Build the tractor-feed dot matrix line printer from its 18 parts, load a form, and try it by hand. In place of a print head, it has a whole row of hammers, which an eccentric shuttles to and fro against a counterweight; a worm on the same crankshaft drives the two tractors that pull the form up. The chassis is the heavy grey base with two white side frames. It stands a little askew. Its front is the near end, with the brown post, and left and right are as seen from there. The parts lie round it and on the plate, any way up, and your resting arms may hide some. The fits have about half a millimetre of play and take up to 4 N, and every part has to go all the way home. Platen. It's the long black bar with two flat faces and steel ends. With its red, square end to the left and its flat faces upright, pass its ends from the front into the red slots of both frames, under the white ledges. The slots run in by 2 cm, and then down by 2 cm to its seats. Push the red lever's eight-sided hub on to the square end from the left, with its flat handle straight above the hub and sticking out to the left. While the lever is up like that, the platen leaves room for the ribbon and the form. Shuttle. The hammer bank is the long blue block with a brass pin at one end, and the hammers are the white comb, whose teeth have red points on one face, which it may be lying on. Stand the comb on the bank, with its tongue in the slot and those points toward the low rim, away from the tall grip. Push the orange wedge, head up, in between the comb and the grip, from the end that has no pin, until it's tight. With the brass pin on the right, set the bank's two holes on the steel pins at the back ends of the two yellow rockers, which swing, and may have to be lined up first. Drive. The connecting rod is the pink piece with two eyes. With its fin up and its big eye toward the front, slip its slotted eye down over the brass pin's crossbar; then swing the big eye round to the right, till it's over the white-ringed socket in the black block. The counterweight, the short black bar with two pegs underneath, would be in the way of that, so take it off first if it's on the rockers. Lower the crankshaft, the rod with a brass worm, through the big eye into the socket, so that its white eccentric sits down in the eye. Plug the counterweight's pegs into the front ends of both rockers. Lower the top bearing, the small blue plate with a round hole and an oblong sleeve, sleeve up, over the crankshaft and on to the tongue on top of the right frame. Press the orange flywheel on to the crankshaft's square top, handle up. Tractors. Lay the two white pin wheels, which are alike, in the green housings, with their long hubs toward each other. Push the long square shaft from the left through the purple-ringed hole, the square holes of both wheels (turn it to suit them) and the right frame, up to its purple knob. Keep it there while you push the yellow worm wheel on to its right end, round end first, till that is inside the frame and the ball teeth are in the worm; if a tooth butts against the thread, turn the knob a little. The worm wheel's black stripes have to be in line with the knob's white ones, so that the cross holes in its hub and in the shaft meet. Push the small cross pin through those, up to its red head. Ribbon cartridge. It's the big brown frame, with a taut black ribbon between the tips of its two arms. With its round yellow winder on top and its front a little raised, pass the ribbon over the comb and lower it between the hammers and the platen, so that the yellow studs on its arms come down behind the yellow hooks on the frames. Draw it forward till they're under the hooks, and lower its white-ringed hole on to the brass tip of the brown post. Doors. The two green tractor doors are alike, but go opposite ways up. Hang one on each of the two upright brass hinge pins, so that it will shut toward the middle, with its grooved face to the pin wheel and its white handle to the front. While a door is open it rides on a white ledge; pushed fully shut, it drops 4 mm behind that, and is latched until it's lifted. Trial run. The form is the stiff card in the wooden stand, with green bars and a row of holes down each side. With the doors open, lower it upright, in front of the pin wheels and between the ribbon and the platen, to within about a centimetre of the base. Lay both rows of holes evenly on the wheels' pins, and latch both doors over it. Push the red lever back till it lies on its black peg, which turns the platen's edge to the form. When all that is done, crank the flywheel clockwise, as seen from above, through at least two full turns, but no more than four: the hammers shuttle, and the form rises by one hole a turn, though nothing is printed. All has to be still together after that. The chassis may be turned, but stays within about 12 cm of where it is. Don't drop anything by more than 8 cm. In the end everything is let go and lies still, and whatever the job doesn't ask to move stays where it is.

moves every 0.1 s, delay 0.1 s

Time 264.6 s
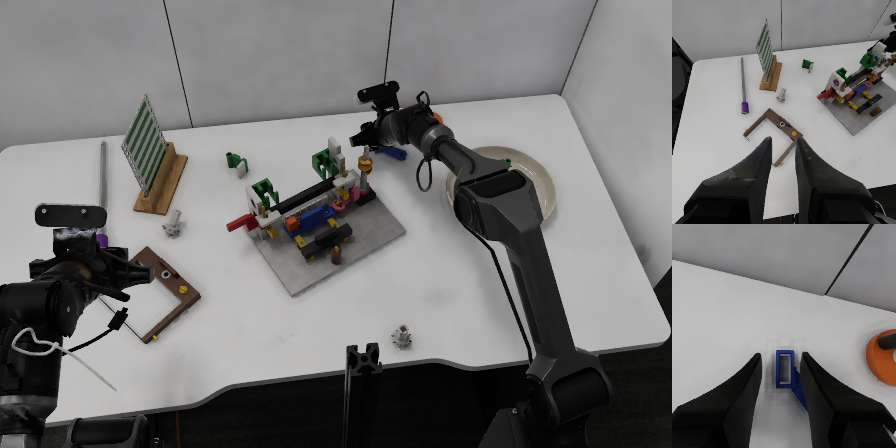C555 R517756480476578558593500537034 L426690368502571571600501497019

R502514504
R503512503497501500500
R504510501497501500500
R504508500
R505507499
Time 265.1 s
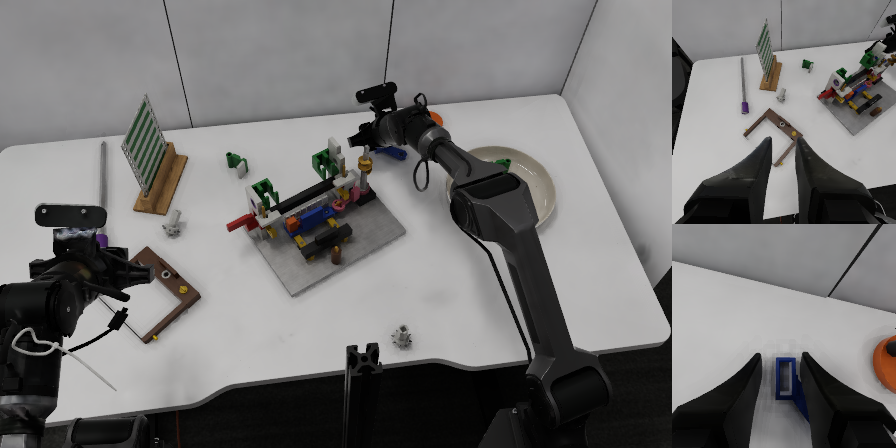C555 R517758482477578558593500537034 L426690368502571571600501497019

R505507499
R505507499
R504506500
R503504500
R502502500
hold
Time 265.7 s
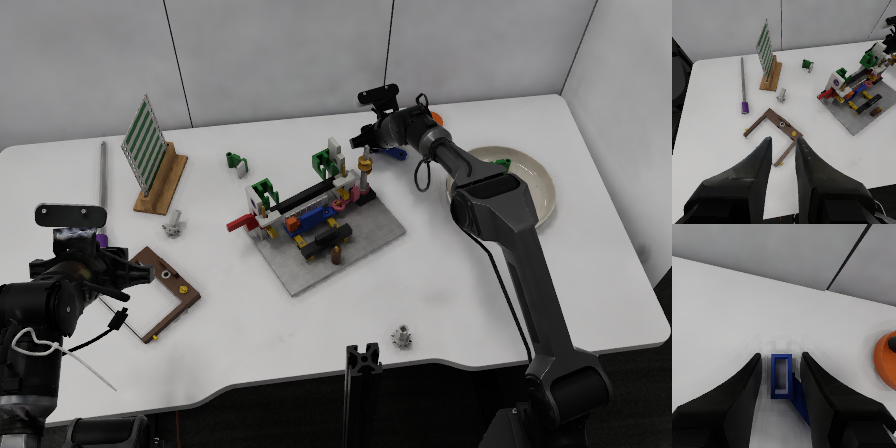C555 R518760482477580556593501537034 L426690368502571571600501497019

hold
hold
R500500500500500500466
R500500500500500500466
R500500500500500500480
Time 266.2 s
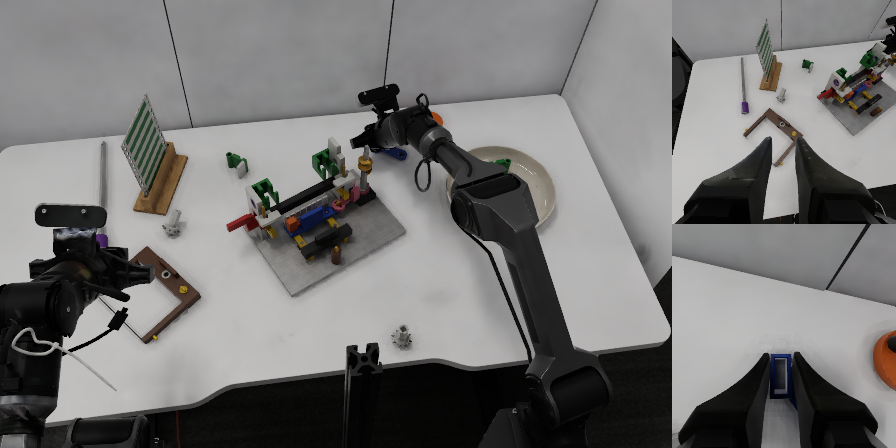C555 R518760482477580556593501537018 L426690368502571571600501497019

R500500500500500500483
R500500500500500500483
R500500500500500500483
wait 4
R498486499
R496473498
R490457491500498501490
R484443487501496501490
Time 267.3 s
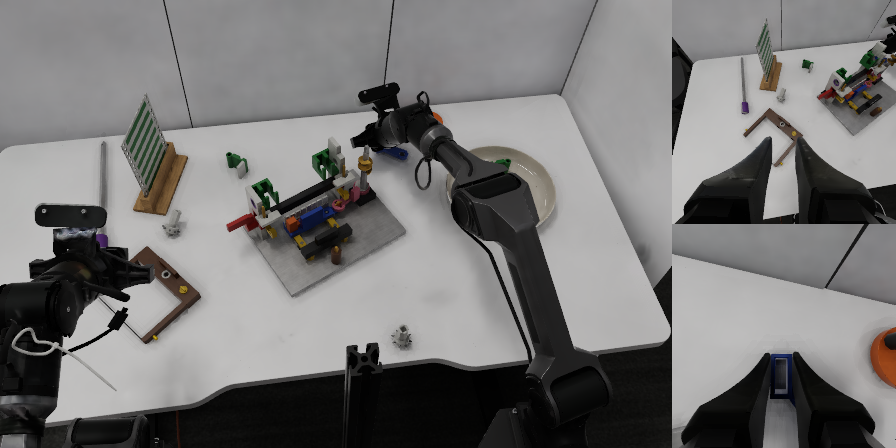C555 R518757481478581555593501536017 L426690368502571571600501497019

R476438479501494502490
R468440470501492502490
R465444463500492502490
R466448459499491502490
R469453456498491501490
